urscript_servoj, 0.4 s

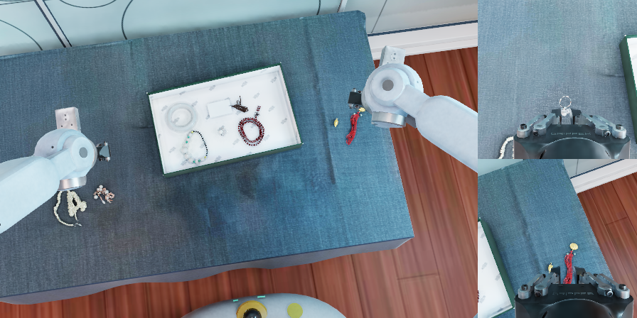R joints 11 35 -58 91 140 -25 63, 544 -311 128, 27 -7 -96, -34 -94 -3, 20. L joints -37 -44 104 -89 -136 20 -32, 537 291 74, 30 1 -95, 1 -100 -1, 15. Camera 133 25 1274, 28 -4 -96, -14 -99 0
servoj([0.1884, 0.6032, -1.0104, 1.5907, 2.4490, -0.4405, 1.0966]) # right
rq_move(205) # right
servoj([-0.6402, -0.7707, 1.8130, -1.5495, -2.3722, 0.3440, -0.5660]) # left
rq_move(219) # left

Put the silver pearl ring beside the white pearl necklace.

rq_move(206) # right
servoj([-0.6373, -0.6730, 1.8053, -1.5461, -2.3870, 0.3347, -0.5914]) # left
rq_move(235) # left
